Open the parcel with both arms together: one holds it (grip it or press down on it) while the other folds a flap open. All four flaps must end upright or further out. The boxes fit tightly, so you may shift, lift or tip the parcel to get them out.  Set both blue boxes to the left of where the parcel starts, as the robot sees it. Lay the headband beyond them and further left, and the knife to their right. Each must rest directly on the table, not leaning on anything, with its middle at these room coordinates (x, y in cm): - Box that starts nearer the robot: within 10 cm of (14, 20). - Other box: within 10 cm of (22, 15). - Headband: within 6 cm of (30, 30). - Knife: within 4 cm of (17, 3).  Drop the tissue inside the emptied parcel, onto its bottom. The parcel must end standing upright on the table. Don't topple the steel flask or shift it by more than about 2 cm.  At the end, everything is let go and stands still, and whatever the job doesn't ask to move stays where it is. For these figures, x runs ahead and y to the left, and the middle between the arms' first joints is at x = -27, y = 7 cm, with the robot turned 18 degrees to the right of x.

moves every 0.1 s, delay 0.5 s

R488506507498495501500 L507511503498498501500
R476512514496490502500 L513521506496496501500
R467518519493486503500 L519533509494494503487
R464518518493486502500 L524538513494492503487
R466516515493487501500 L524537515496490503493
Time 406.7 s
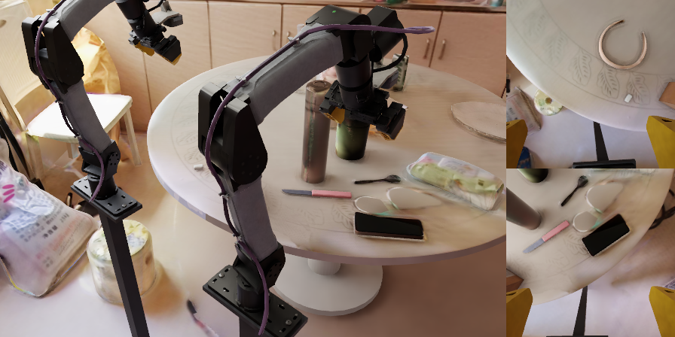C534 R551602441531588534576498435093 L437604539530590532574499433093

R466516513492488501500 L524535517498489503487
R467515513492488500500 L524534517498488503487
R468516513492488500500 L524534517498488503493
R468519513491488501500 L523537517498488503487
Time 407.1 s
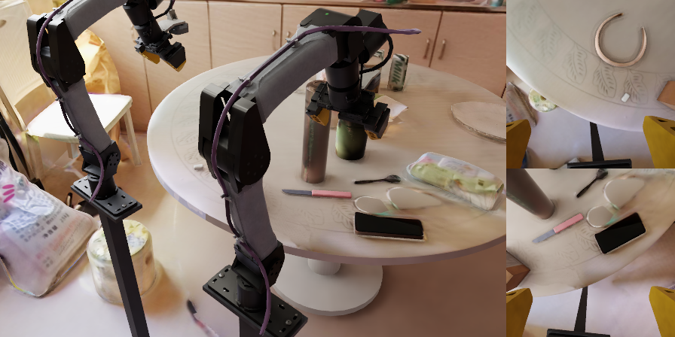C534 R541608449521592534587498450093 L443614540526594524576496435081

R469521514490489501500 L523538516497488504487
R470523515490489501500 L523537515497489504493
R470523515490488501500 L524537515497489504488
R470522516490488501500 L523537514498489504488
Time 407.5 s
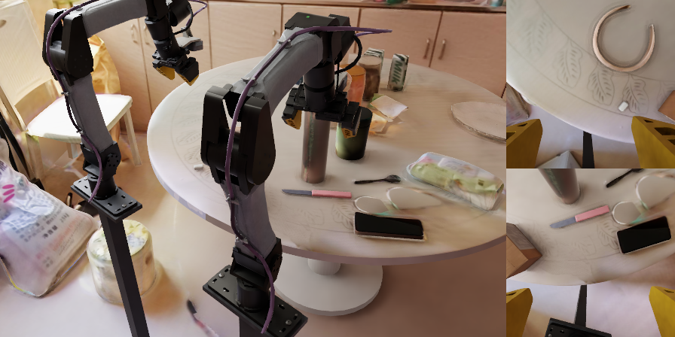C534 R528612455514594532594497467093 L450626543520596521581496441065

R470521517491488500500 L523536514498489504494
R469521518491488500500 L521537513499490504500
R469520518491487500500 L519537513500491504500
R470519518491488500500 L518534513501492503500
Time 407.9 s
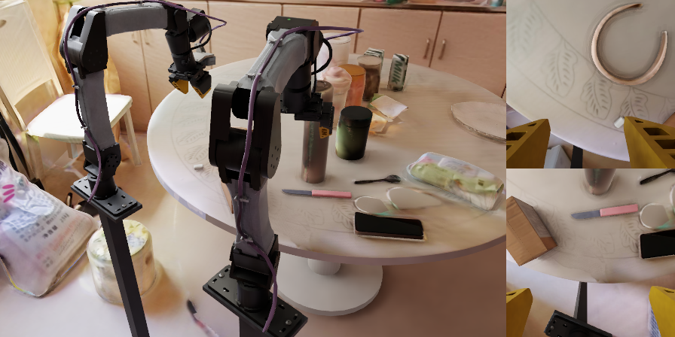C534 R518618460508596526598497481093 L457637546514598517585496448050

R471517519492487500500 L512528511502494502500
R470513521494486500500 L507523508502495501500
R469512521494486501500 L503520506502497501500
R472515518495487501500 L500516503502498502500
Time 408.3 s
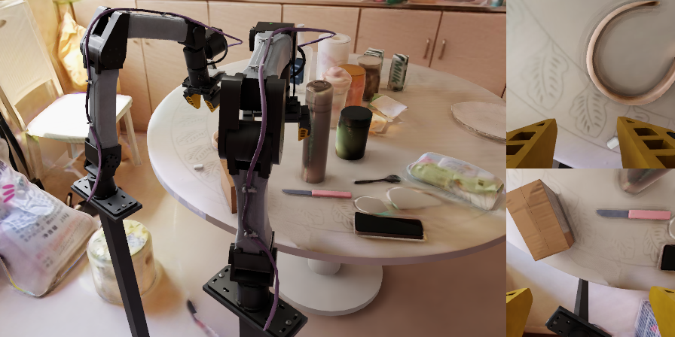C534 R505626467502599516600498500093 L464652549508599512589499455044

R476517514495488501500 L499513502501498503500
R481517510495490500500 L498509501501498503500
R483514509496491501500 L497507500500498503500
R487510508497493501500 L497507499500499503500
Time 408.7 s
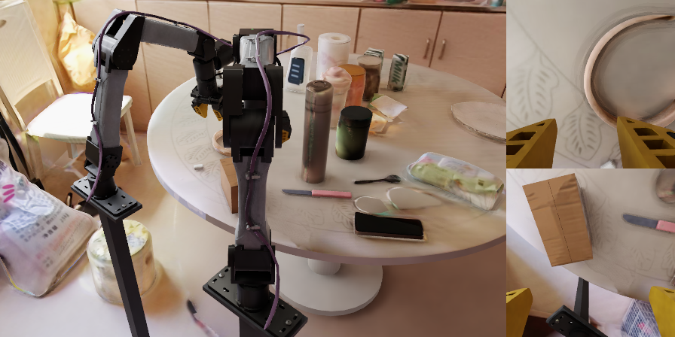C534 R495632474500600508599499515093 L466658552508599514591498458044

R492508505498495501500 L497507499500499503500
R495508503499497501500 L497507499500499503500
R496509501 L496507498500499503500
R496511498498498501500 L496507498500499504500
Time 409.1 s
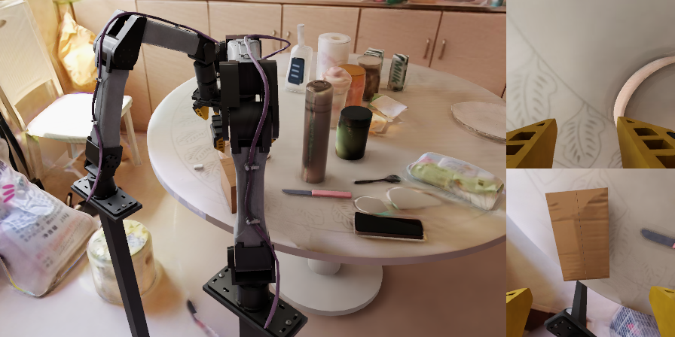C534 R490638477500600504597499524093 L467659552509599514591498459044

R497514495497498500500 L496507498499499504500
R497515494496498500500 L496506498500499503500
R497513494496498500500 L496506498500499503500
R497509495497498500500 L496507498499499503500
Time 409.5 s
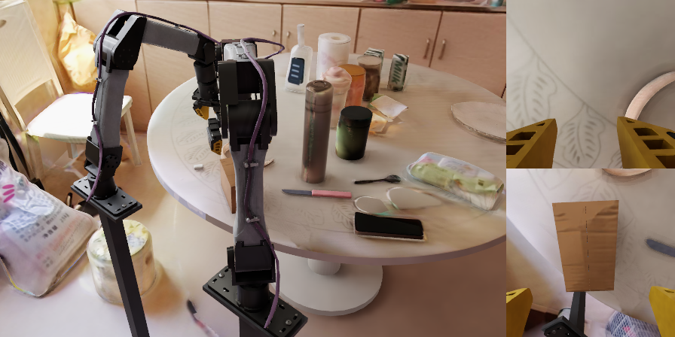C534 R489640480499600505597499526093 L467659552509599515591498459044

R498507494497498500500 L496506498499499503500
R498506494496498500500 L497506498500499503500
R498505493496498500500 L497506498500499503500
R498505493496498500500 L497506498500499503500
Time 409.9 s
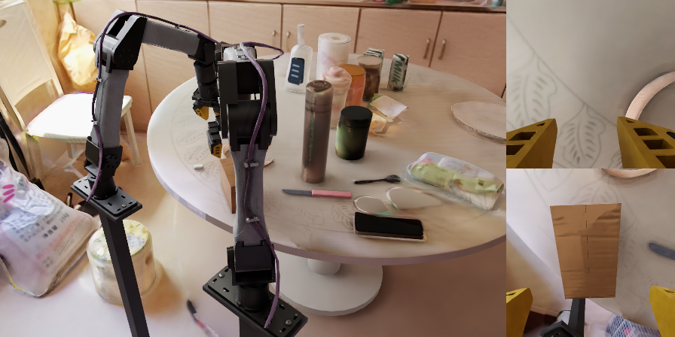C534 R488643480499600505597499526093 L467659552509599515591498459044

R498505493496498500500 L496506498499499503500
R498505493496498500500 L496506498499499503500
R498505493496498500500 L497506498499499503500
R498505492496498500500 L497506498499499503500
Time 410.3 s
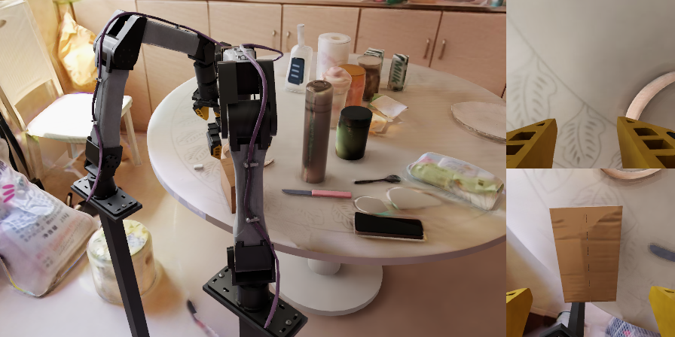C534 R488643480499600506596499526093 L467659552509599515591498459044

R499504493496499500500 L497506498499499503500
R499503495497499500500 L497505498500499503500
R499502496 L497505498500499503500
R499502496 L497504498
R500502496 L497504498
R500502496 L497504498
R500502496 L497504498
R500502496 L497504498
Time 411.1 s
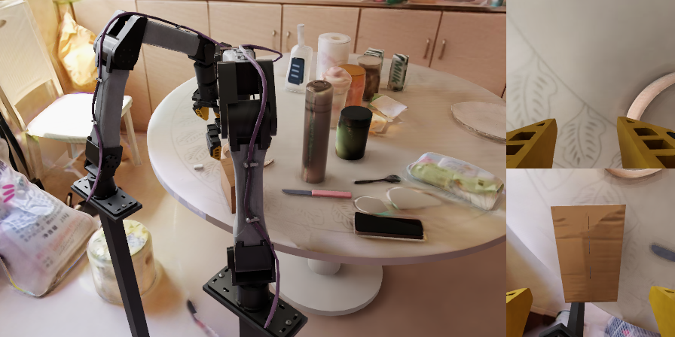C534 R488644480499600505596499527093 L467659552508599515591499459044

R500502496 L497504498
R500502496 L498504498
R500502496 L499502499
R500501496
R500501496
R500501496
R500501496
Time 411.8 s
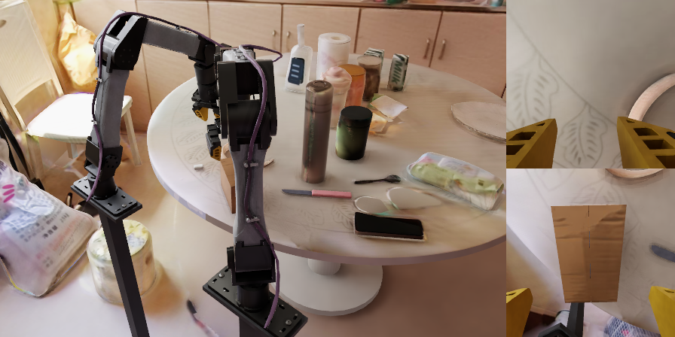C534 R488644480499600505596499528093 L466660552506599515591500460044

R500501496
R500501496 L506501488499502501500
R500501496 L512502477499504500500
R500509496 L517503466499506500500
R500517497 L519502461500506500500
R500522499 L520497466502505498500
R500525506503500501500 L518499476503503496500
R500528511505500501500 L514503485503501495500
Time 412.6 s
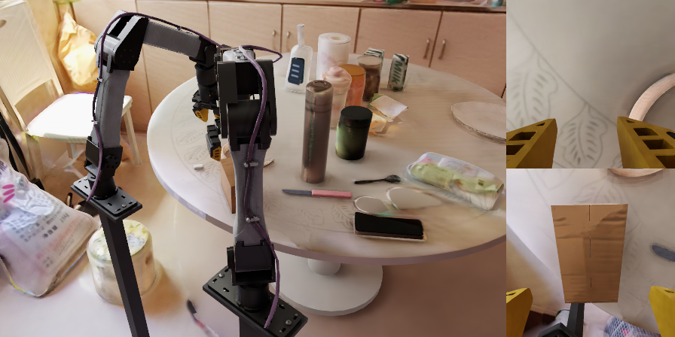C534 R488645479499600504596500528093 L468662548505599514590501457044

R500520513506500501500 L509499496503499495500
R500518515507500501500 L507502503504498495500
R499516516508500501500 L507505506504499495500
R500514515507500501500 L505507505503499496500
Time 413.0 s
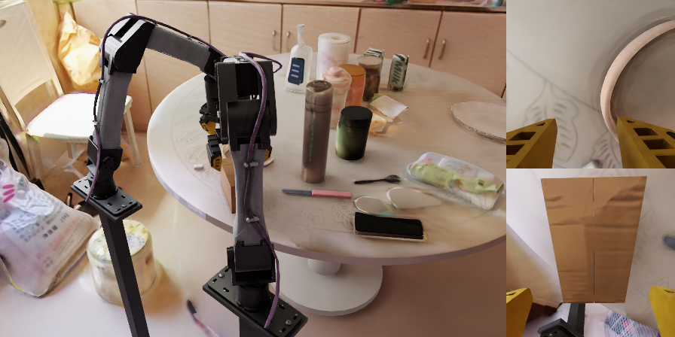C534 R488652475500600497596501528093 L473667535503599510586503449044

R500513514506500501500 L505507505502500497500
R500511514506500500500 L506507505502500497500
R500511512506500500500 L504509505
R501509512505501500500 L502509503
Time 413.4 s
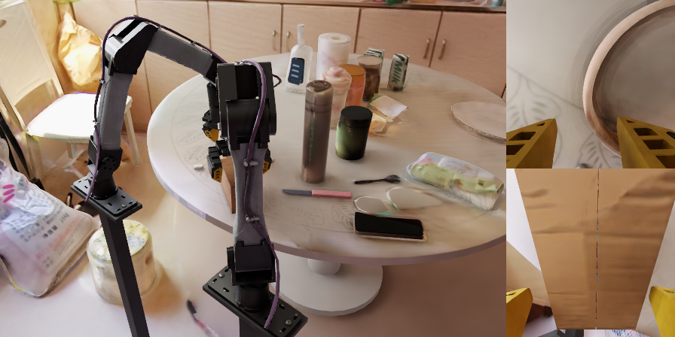C534 R488659475499600498596501528093 L474670534504599512587502450044

R501505512505501500500 L502508504
R500502512505501500500 L503508504
R501500511505501500500 L503509504
R501500510505501500500 L502508504
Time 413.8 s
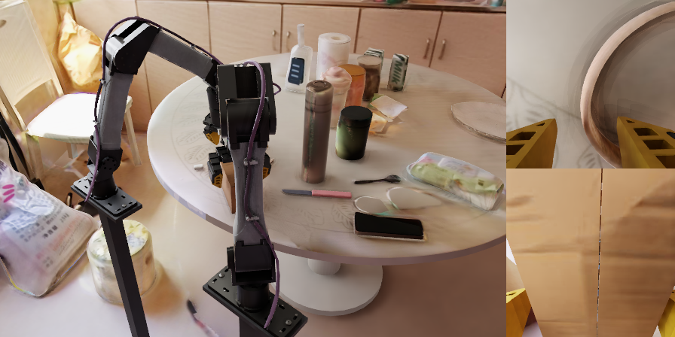C534 R488663475499600498596501528093 L475672534506599513587502450044

R501500509504501500500 L502505503
R501500509504501500500 L502501504
R501499509504501500500 L502500503
R501499509504501500500 L501500503
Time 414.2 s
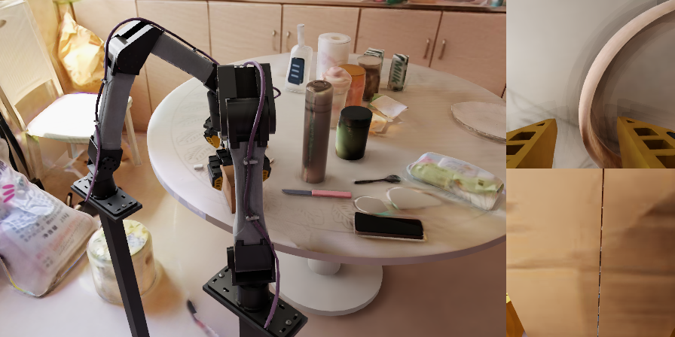C534 R488664476499600499596501528093 L475675535506599513587501450044

R501499509504501500500 L501500503
R501499509504501500500 L500500503
R501499509504501500500 L500500503
R501499508504501500500 L500500502
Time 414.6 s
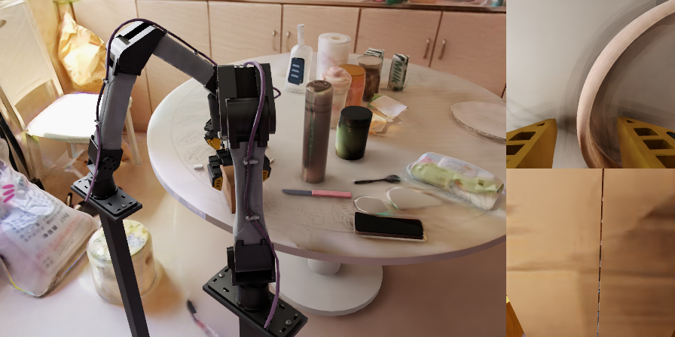C534 R488664476499600499596501528093 L476676535506599513587501450044

R501499507503500500500 L500500502
R500500505 L500500502
R500500503 L500500503
R500500502 L500500503
R501500502 L500499502
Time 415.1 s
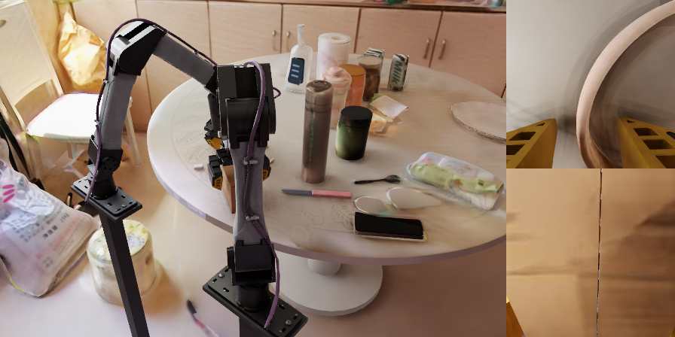C534 R488664477499600501596501528093 L476676535506599513587501450044

L500499502
L500499502
L500499502
L500499502
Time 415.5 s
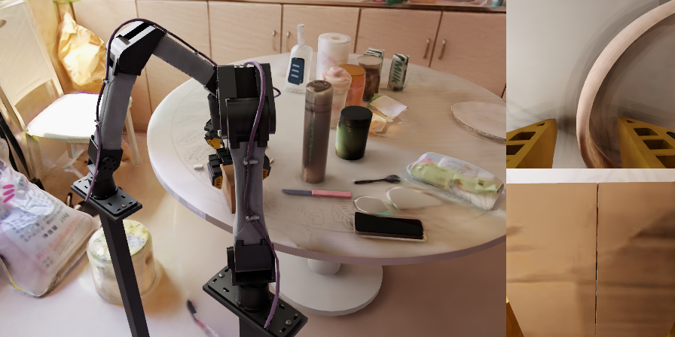C534 R488664478499600502596501528093 L476676535506599513587501450044

L500499502
L500499502
L500499502
R500500500500500500463 L500499501500500500460
R500500500500500500463 L500499501500500500460
R500500500500500500481 L500499500500500500478
R500499500500500500486 L500500500500500500492
R500499500500500500486 L500500500500500500492
R500499500500500500486 L500499500500500500492
hold
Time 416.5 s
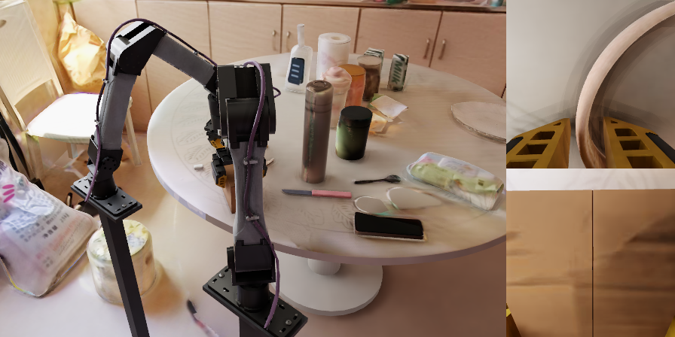C534 R488664478499600503596500529072 L476676535507599514587501450009

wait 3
L499486499
L499472498
L494460506500499500492
L489449514501497499492
L487444520502496497492
L480451528502495497492
L475462531501495499492
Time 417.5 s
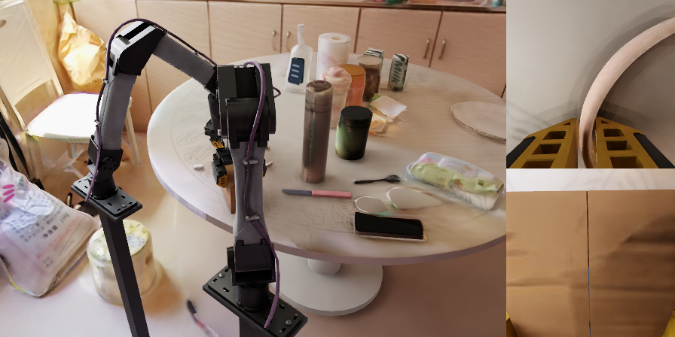C534 R488664478499600503596500529072 L475676535505599513587502450009

L472471533500495500492
L479476523
R498493500500498500490 L481478524500498499492
R497486501500496500490 L480479526500498499492
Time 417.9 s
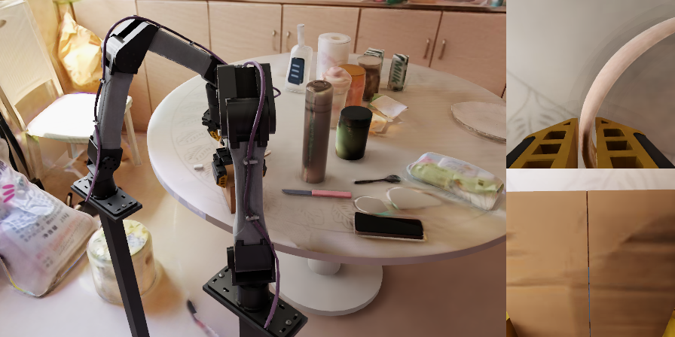C534 R488664478499600503596500529072 L472666542506599515590501456009

R496479502500494500490 L477479533500496498492
R496480502500495500490 L481482526499497498492
R493482502500492500490 L482486524498498499492
R490486500499489500490 L482490523497498500492
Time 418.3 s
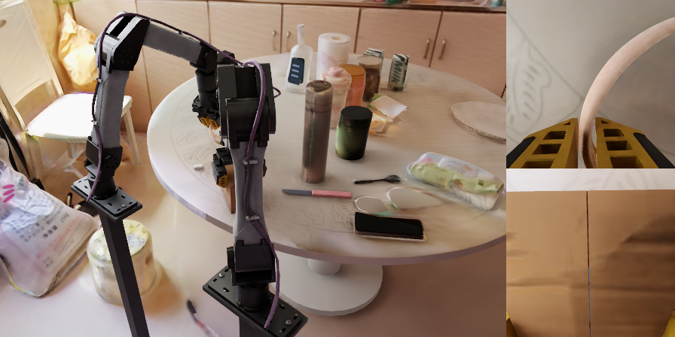C534 R488664478499600503596500529072 L464663551504599515592502462009

R488486500499486500490 L480491529497497500492
R491489501499489500490 L482492523497497499492
R491493501499488500490 L481491523497497499492
R490496501499486500490 L482490523496498499492
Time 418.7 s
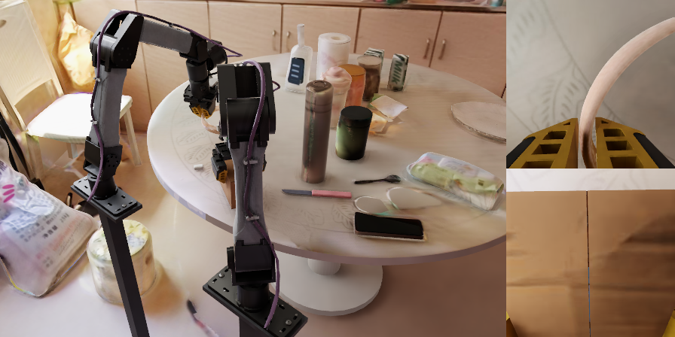C534 R487661479499600503594500533072 L457659560504598518595502468009

R488497502499484500490 L479489530497497498492
R489496502499487500490 L483492523497498498492
R489496503499487501490 L482492521496497498492
R489496503499486501490 L483492522496497498492
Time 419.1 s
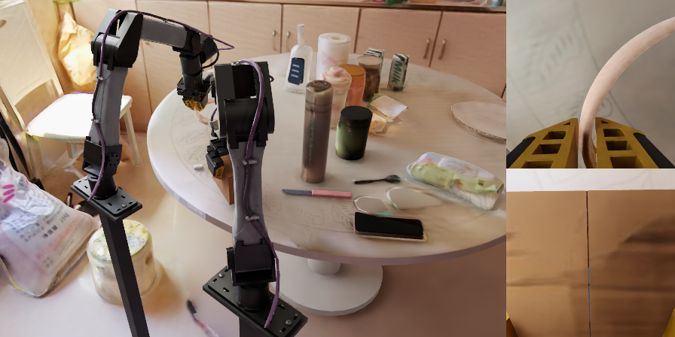C534 R484658480499600503589500545072 L450658571502598518596503474009

R487496503499485501490 L481491529496497498492
R489496502500488501490 L483493520496497498492
R488496502500487501490 L481494520496497498492
R488496502500485501490 L482495520495497498492
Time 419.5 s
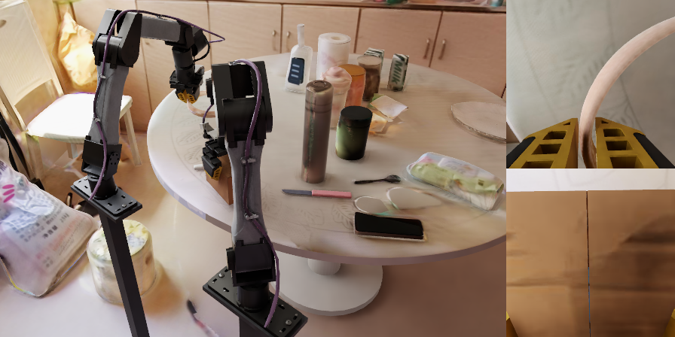C534 R481659481499600503583500556072 L443656581501598519598503480009

R486496504499484501490 L480494527496497497492
R484500505499482501490 L483511519496497497492
R484503504499481501490 L489527505495499497492
R487503502499485501490 L499527496495501497492
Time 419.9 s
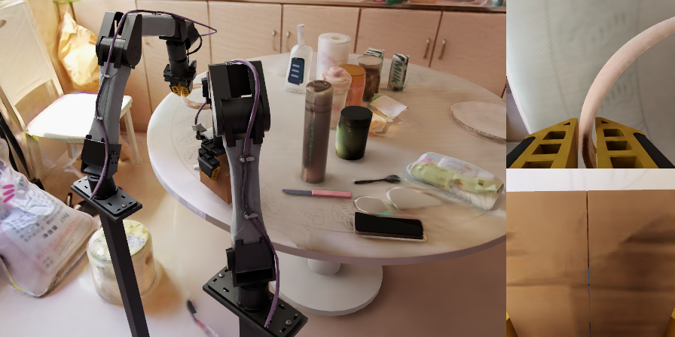C534 R479659482499600503576499565072 L437655589499598519599504486009

R491504502500490501490 L505532496496502497492
R494504503501494502490 L508530502499503496492
R495505504501496502490 L508530504500503496492
R495506504501497502490 L508524504500502496492
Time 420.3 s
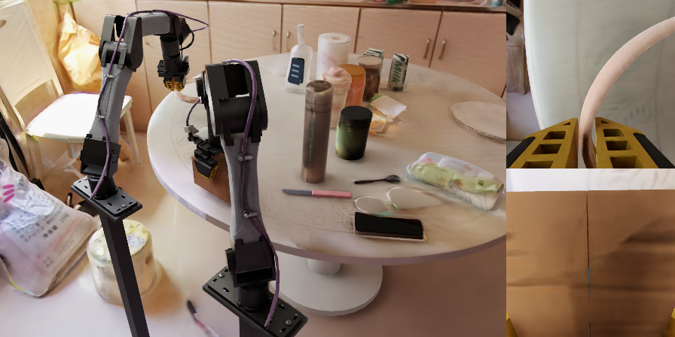C534 R475660483499600502564500577072 L430656597498598519600504492009

R495508503 L508520504500502496492
R496509502 L508517504501502495492
R496509502 L508516503500502496492
R496509500 L507516501500502496492
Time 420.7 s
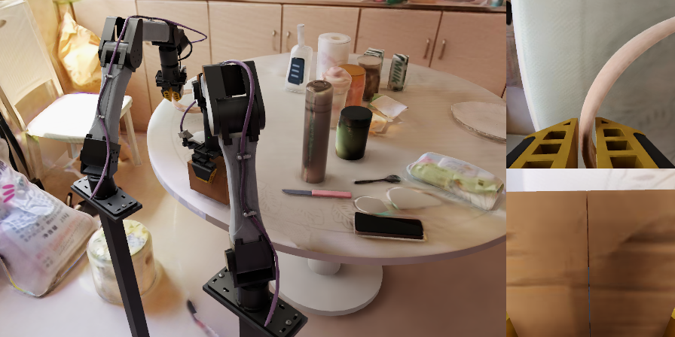C534 R474661483499600500557500582072 L429667595497599515599505491009

R496509500 L507513502500502496492
R496507500 L507513501499502496492
R496505500 L507512501499502496492
R496504500 L507514501499502496492
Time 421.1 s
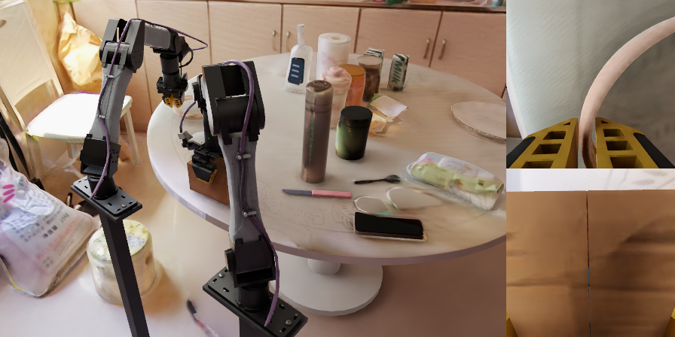C534 R474663483499600501557500582072 L429671596497599516599505491009

R496504500 L507513499499502496492
R496504500 L507510499499502496492
R496504500 L507507500499502496492
R496504500 L506506500499502496492
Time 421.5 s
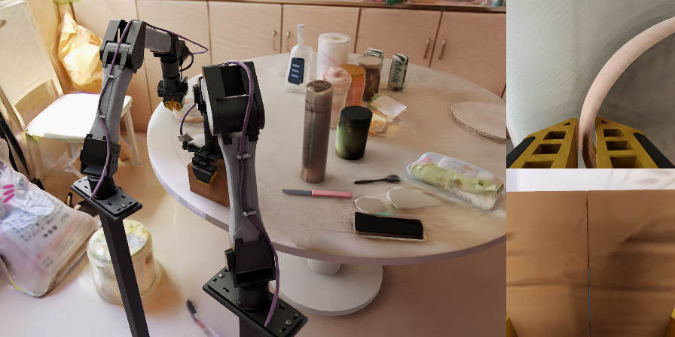C534 R474664484499600501557500582072 L429673596497599516599504491009

R496504500 L506506499498502496492
R497504499 L507506499498502496492
R497503499 L507505499498502496492
R497503498 L507505499498502496492
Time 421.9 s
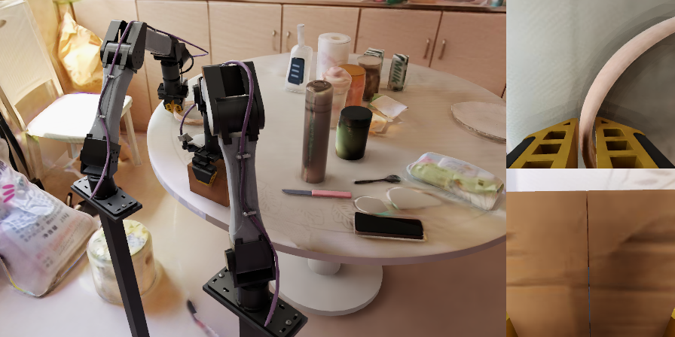C534 R474664484498600501557500582072 L429675596497599517600504491009

R497503498 L507505499498502497492
R497504498 L507505499498502497492
R497503498 L507505499498502496492
R498503498 L506505499498502496492
R498503498 L506505499498502497492
R497503498 L507505499498502497492
R497503498 L507505499498502497492
R498503498 L506505499498502497492
R498503498 L506505499498502497492
R497503498 L506505499498502497492
R498503498 L506505499498502497492
R498503498 L506505499498502496492
R497503498 L505504499498502497492
R497503498 L504503500
R498503498 L503502500
R498503498 L503502500
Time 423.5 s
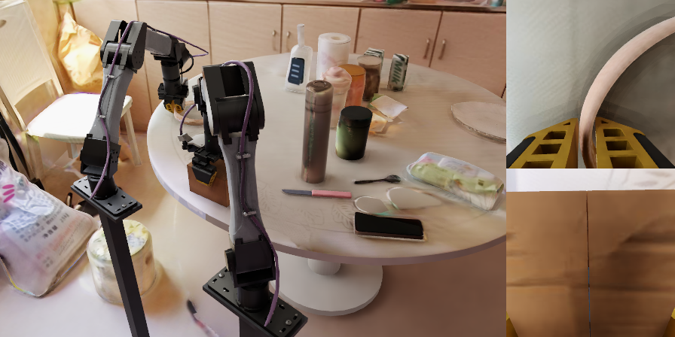C534 R474664484498600501557500582072 L430675596498599516600503491009

R497503498 L502502500
R498503498 L502502500
R498503498500500501523 L502502500499501499537
R497503498500500501523 L502502500500501499537
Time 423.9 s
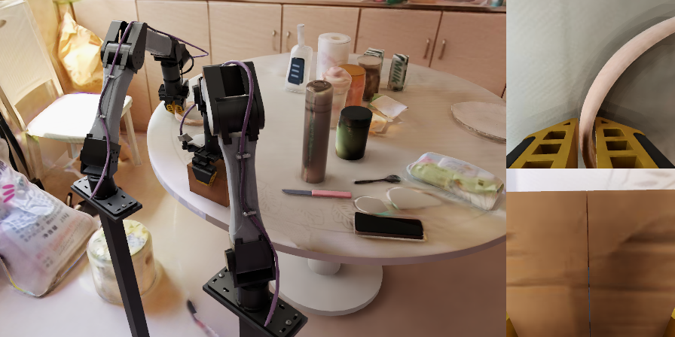C534 R474664484498600501556500583072 L430676596499599516599502490009

R498502498500500501516 L502501500500501499525
L503500500
L503500500
L503500500
R502485499 L502486499
R503471499 L502471498
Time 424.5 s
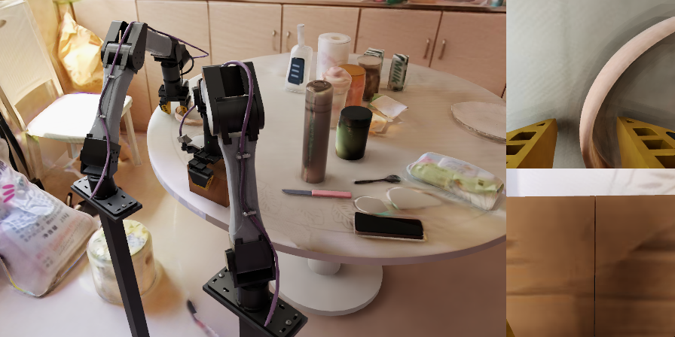C534 R473665483497600501556501583093 L430676596499599515599502490044

R507449497500500500500 L503448494500502498500
R512429495501499502500 L504426491500504497500
R524436486504495506500 L505426483501509496500
R537450476505493509500 L506432473501513494500
R541466472504492510500 L505442468500514494500
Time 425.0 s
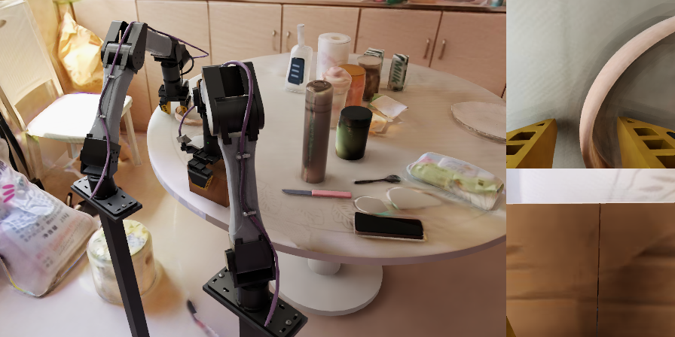C534 R473665483497600501556501583093 L430676596499599515599502490044

R541482474503489512491 L507457464500517493500
R538491480504486513491 L507471460499519493500
R534493484506486513495 L507479461498519494500
R529490490508487512492 L510478462501521492500
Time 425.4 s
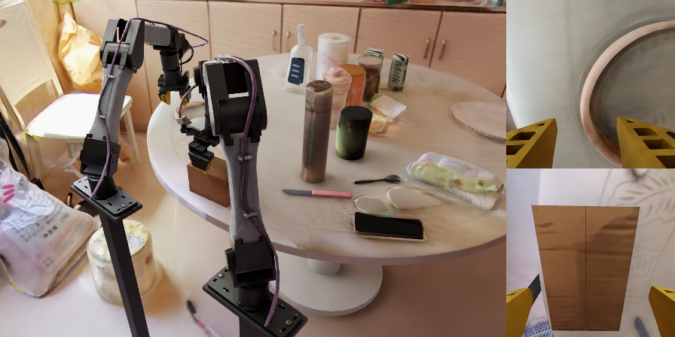C534 R479648483490599508553499585093 L431661595503599516598500483044

R524488494510487512492 L513475461503524490500
R513487497509490509500 L515475457504527488500
R505488497507493506500 L518473461507528486500
R497488498505495503500 L519475463508529486500
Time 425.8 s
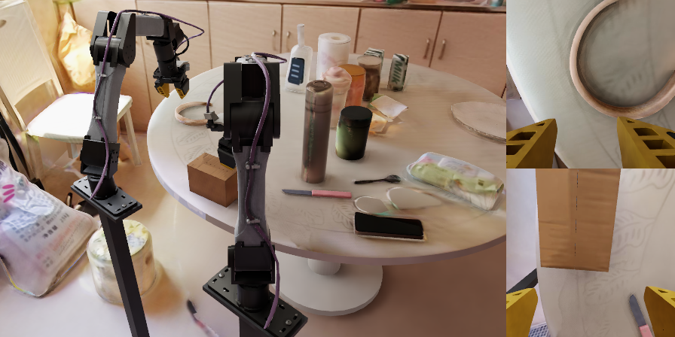C534 R493648478480598507548504588085 L432657585509599512595495469044

R496489498504497502500 L519477462508529486500
R498489498503498501500 L519479462508529485500
R498489498503499501500 L519480461508529484500
R498489497503499501500 L519480460509529484507
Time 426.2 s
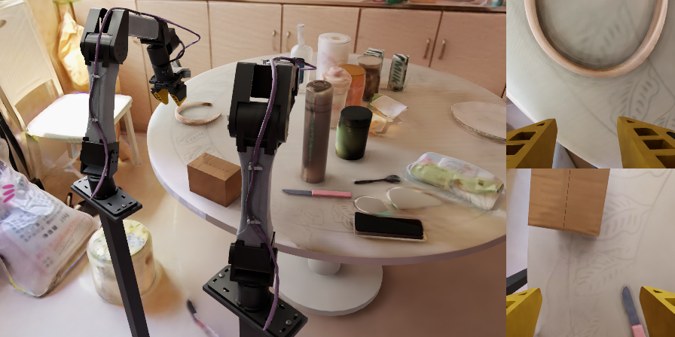C534 R500648477470595510540503592077 L433656571519598505584486447044

R499489497503500501500 L519480460510529484507
R499489497 L519480459510528483509
R499489498 L519480459510528482506
R498489498 L518481458510528482511
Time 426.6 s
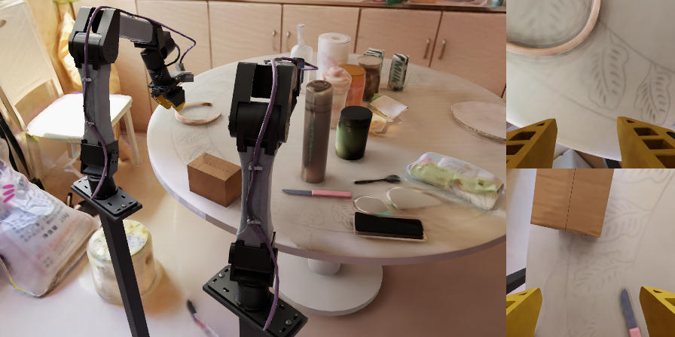C534 R499648477469595510538502592077 L436655558530595500565480427046

R499489498 L518482457511528482508
R499489498 L518482457511527481512
R499489498 L518482456511527481508
R499489498 L518483457511526480512
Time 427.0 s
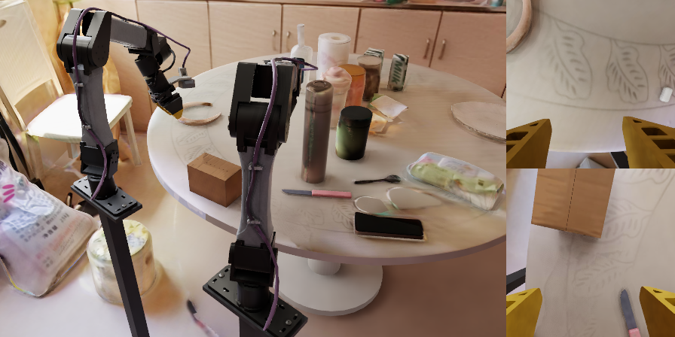C534 R499648477469595510538502593077 L439653546541591496542477412058

R499489498 L517484456511526480509
R499489498 L517484456510526480512
R499490498 L517483455510526480508
R499493498 L516483455510525479510
